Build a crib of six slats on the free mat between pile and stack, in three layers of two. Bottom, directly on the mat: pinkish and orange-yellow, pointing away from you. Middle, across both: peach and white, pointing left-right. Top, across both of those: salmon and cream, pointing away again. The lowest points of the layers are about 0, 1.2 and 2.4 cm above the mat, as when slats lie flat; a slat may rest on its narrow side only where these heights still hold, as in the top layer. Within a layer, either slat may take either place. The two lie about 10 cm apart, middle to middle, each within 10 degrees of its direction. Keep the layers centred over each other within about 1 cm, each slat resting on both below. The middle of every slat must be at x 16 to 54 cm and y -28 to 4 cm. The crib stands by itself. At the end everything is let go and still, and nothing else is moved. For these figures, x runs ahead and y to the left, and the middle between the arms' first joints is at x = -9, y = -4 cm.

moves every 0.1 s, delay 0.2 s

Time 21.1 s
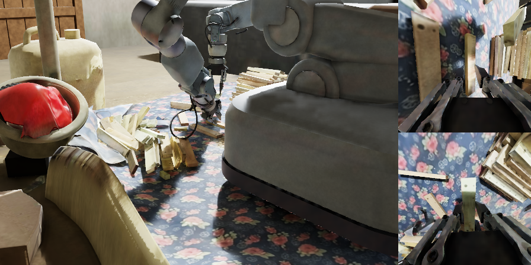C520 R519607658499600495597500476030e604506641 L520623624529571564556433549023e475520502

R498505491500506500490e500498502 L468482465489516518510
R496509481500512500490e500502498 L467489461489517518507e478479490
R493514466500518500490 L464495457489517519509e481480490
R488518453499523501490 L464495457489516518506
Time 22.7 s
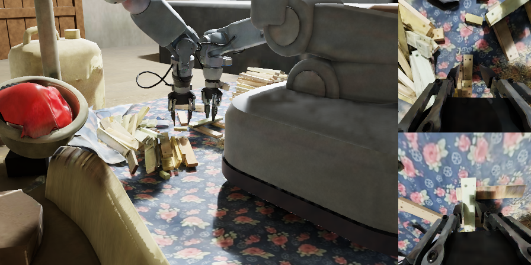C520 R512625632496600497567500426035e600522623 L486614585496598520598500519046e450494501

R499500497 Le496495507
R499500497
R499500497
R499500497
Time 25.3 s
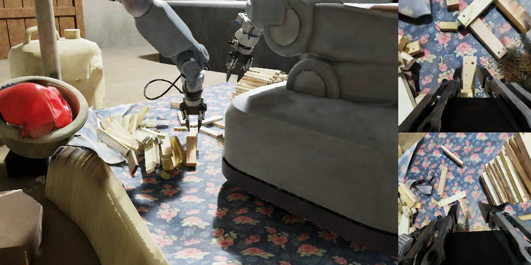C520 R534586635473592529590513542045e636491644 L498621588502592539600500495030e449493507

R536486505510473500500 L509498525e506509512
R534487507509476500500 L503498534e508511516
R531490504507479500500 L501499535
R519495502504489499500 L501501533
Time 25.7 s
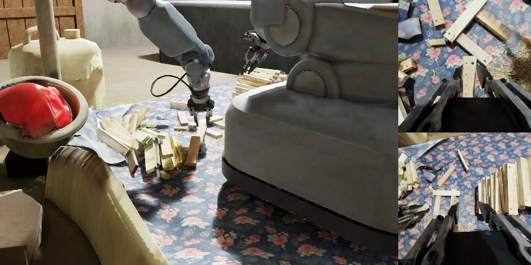C520 R547579638459586530565505576045e653472643 L505618595506589545599500486030e450494510

R509500500 L500500534
R500500498 L498500530
L499499526
L498500514
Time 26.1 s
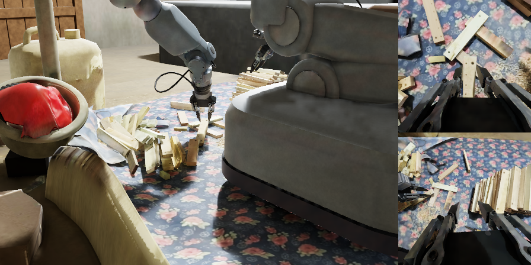C520 R553577639456585528554500584045e659463641 L507618608506589545599500486030e453498518

L497500506
L497501500
L498501500
hold
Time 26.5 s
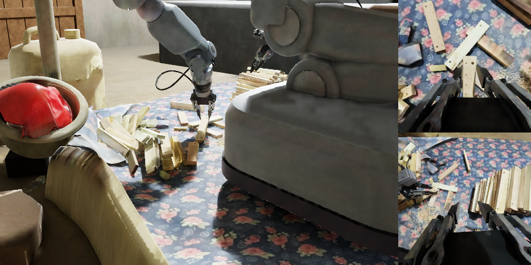C520 R553577639456585528554500584045e659463641 L507618613506589545599500487030e455498522

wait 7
L511500502497507501490
L523500504494515503490
L533499510493523504490
L537500510492527505490
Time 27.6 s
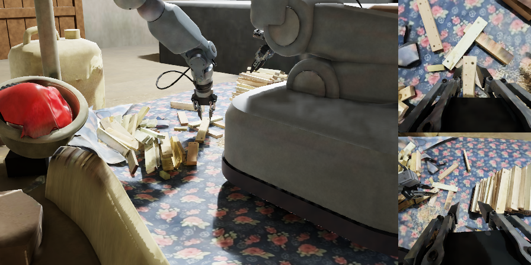C520 R553577639456585528554500584045e659463641 L510619613508591542598501480030e456498526

L536501510491529506490
L536501510491529506490e524476568
L528505509492525506490e528477563
L520510508494521506490
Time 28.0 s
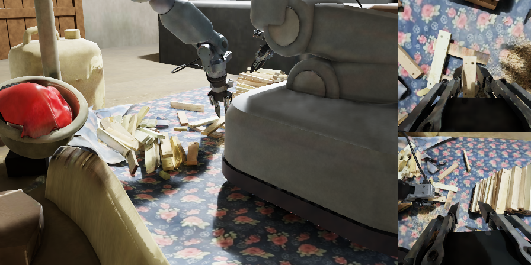C520 R553577639456585528554500584045e659463641 L528618616516595525583501444030e462494545

L506516504497511504490
L498519503499503503490
L494514499
L499506499
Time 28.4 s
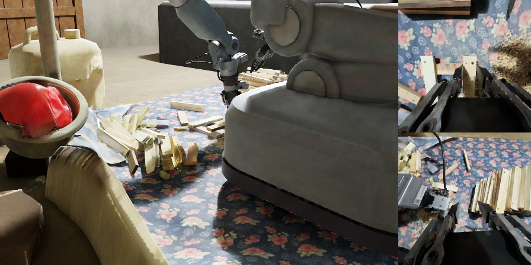C520 R553577639456585528554500584045e659463641 L536622618516598515568500426030e472489562

L499501500500500500518
L499501500500501500518
L500501500500501500516
L498500500501500500505
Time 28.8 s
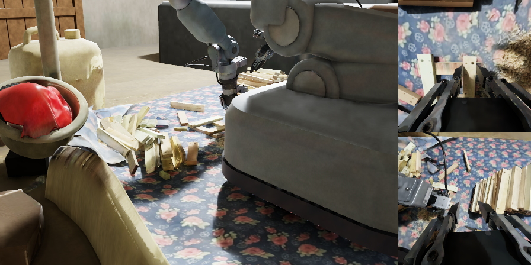C520 R553577639456585528554500584045e659463641 L536624618515598514568500427036e473490562

L498500500
Le500497502
Le501497504
hold
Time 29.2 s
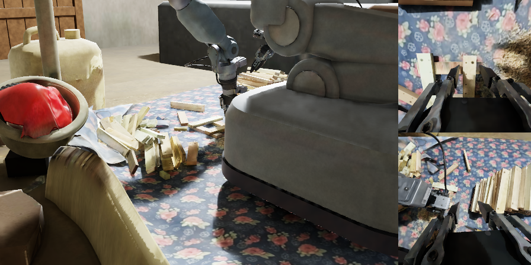C520 R553577639456585528554500584045e659463641 L536625618515598514568500427046e473490562

hold
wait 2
L500490500
L500480500
L494470491499493500500
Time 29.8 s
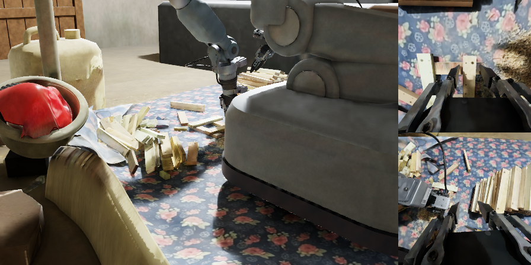C520 R553577639456585528554500584045e659463641 L536624618515598514568500426046e472489562

L488465482499486500500
L482477464499485500500
L480489453499485499500e469494464
L476498443498485499500e472492462
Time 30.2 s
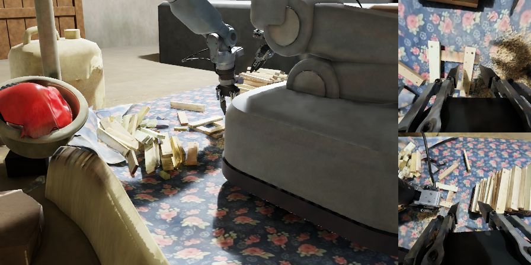C520 R553577639456585528554500584045e659463641 L530614613511598516577501436046e464486556

L472498445498486501500
L472498444498485500500
L476498444498484499500
L475498444498484500500e481488460
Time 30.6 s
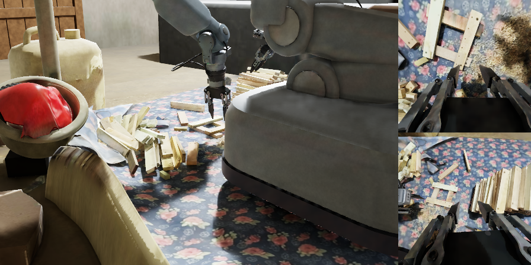C520 R553577639456585528554500584045e659463641 L518612593507598516589501455046e452484540

L475498445498484500500e484484462
L472498446498485500500
L472498447498485500500
L480498458498489500500
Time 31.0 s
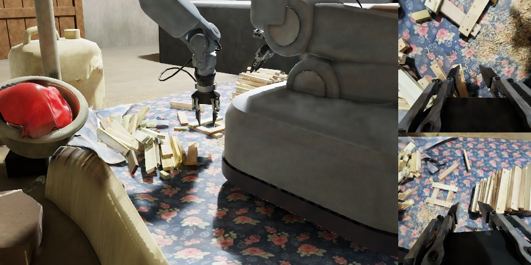C520 R553577639456585528554500584045e659463641 L506611572503599516597500477046e444480522

L487499468499492500500
L493499486500496500500
L498501493
hold
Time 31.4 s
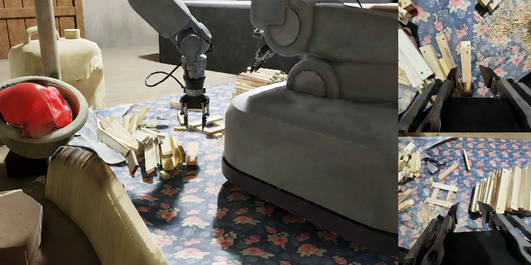C520 R553577639456585528554500584045e659463641 L498611557501599514600500492046e441476508

hold
L499509499500499500500
L497518498
L495527498
L495531498500499501500
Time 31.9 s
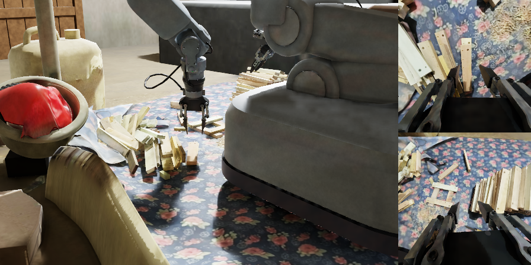C520 R553577639456585528554500584045e659463641 L498613556501599514600500493046e442477507

L497526497
L498519498
L498510500500500500460
L498504500500500500460
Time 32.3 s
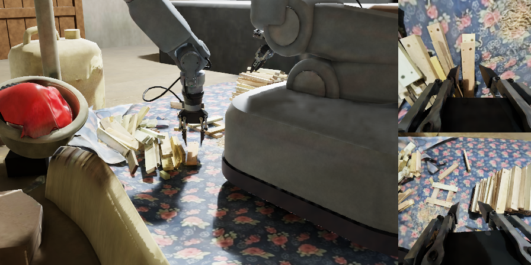C520 R553577639456585528554500584045e659463641 L497623556500599514600500494046e444482510

L499501500500500500465
L499501500500500500472
L499501500500500500472
L499500500500500500472
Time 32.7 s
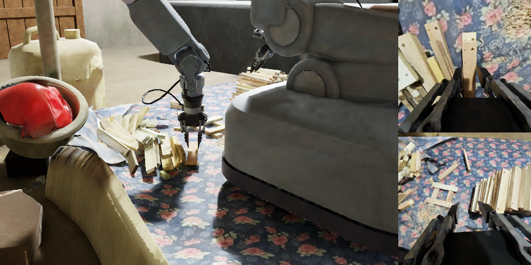C520 R553577639456585528554500584045e659463641 L497624556500599514600500494029e444483510

L499495503
L500491506
L499485510e498496495
L499482512e497494495
L499488509
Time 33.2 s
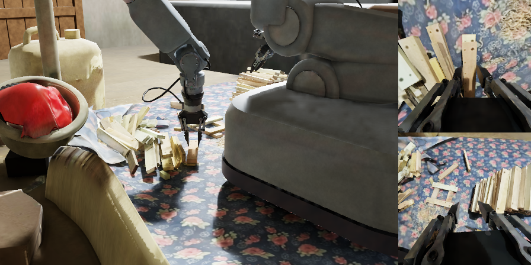C520 R553577639456585528554500584045e659463641 L497622557501599514600500494029e444482510

L500495505
hold
hold
hold
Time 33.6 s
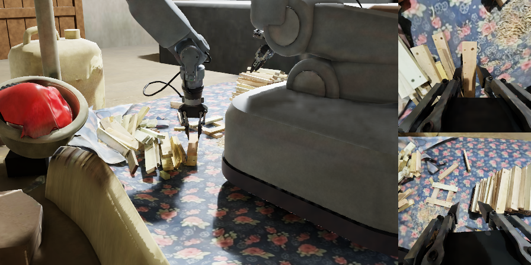C520 R553577639456585528554500584045e659463641 L497619560501599514600500494029e443481510

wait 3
L503498511500496500490
L505495522500493500490
L511493542501489500490
L513493552500485500490
L518495563501482500490
L518498566501481501490
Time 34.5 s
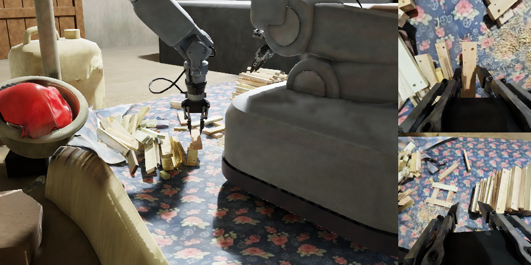C520 R553577639456585528554500584045e659463641 L499617570499599513600500508029e446485515

L520501565501481500490e529534533
L519501565501481500490e533534531
L519502564501480500490
L520501565501480500490
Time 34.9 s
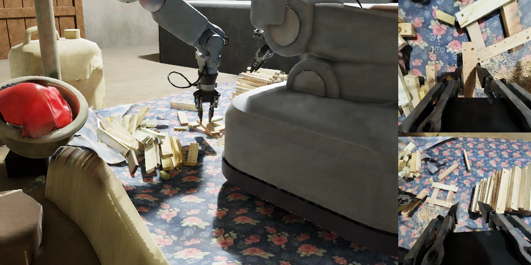C520 R553577639456585528554500584045e659463641 L508615595495599512594501533029e455496530

L518502562500481500490
L516502559500481500490e547522534
L511507546500485501490e543519525
L509513532500488500490
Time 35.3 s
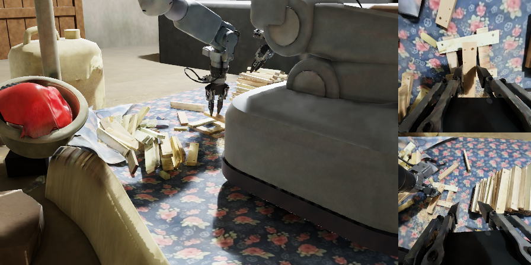C520 R553577639456585528554500584045e659463641 L517615620492599511582500557029e471504545

L501518515500493501490
L498519505
L497514498
L499507498
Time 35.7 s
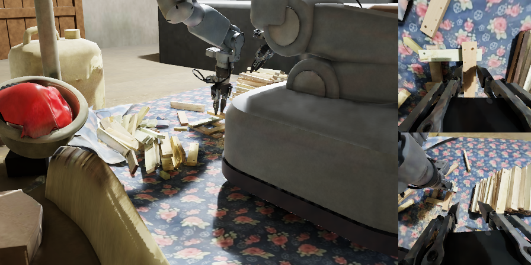C520 R553577639456585528554500584045e659463641 L521619632491599511574500567029e483509552

L501502500500500500518
L502501500500501500518
L501501500500501500516e504504497
L501501500500500500505e504504497
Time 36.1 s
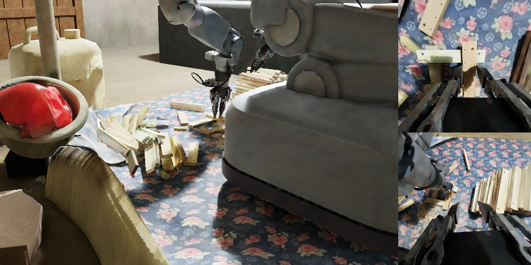C520 R553577639456585528554500584045e659463641 L520621632490599510573500568036e485510552

L502501499
hold
hold
hold
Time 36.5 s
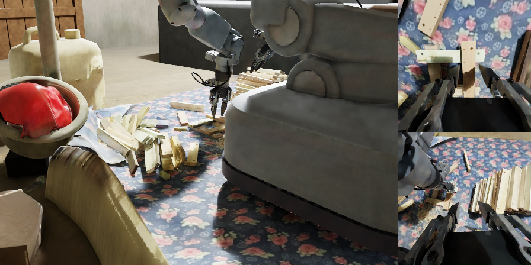C520 R553577639456585528554500584045e659463641 L520621632490599510574500567046e485511551

L500491499
L500481499
L497471490502508500500
L494467479503515501500
L487481458503518502500
L489494447504519501500e462496447
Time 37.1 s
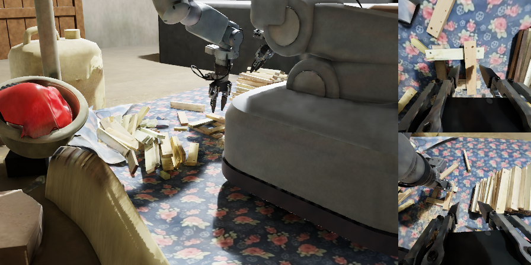C520 R553577639456585528554500584045e659463641 L518614628490599511578500563046e479509547

L486503436503519500500e465496439
L490504435503518499500
L490503437503518500500
L490503436502518501500
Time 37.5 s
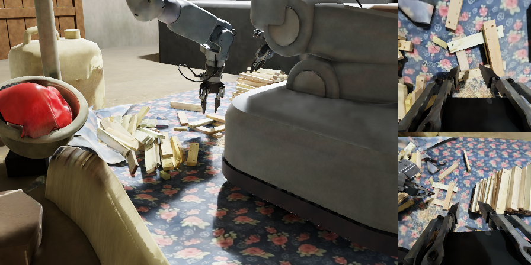C520 R553577639456585528554500584045e659463641 L510611608492598519591499542046e463505528

L488503437502517501500
L486503437502517500500
L486503437502517500500
L486503437502517501500e489471450
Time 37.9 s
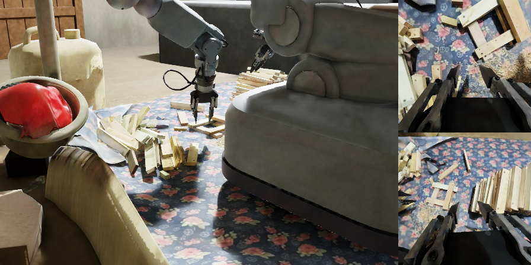C520 R553577639456585528554500584045e659463641 L504613584496597526598500518046e452496507

L490503449501513501500e494477460
L494503460500509500500
L499501481500505499500
L499501492
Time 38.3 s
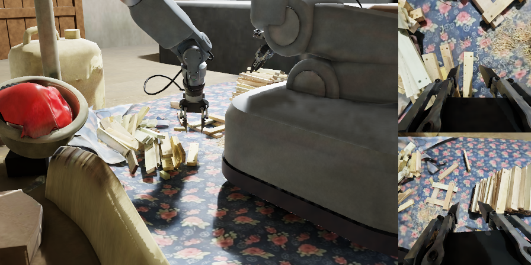C520 R553577639456585528554500584045e659463641 L497614563500596529600501497046e447486490

hold
hold
hold
L501509500
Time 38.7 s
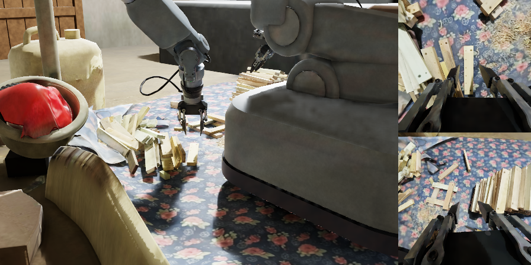C520 R553577639456585528554500584045e659463641 L497614560501596529600500495046e447484488

L502519500500499500500
L501528499
L500532498
L499526497
L499519497
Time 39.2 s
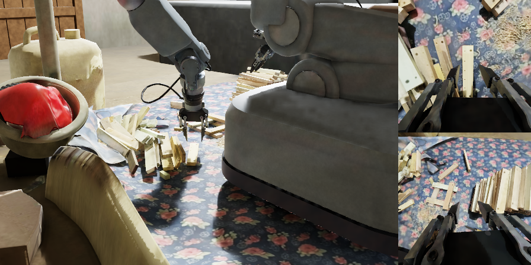C520 R553577639456585528554500584045e659463641 L497621561501596530600500496046e448488491

L500510498500499500460
L500504499500499500460e503504496
L500501498500500500466
L500500499500500500472
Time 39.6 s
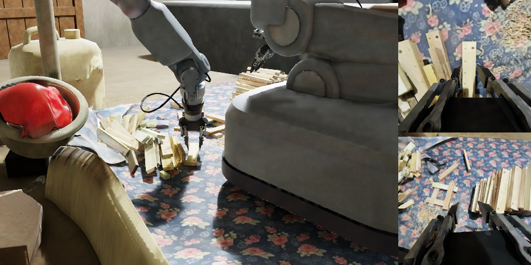C520 R553577639456585528554500584045e659463641 L497628561501596529600500496032e450492493

L500501499500500500472
L500501499500500500472
L500496502
L500491505
L499485510
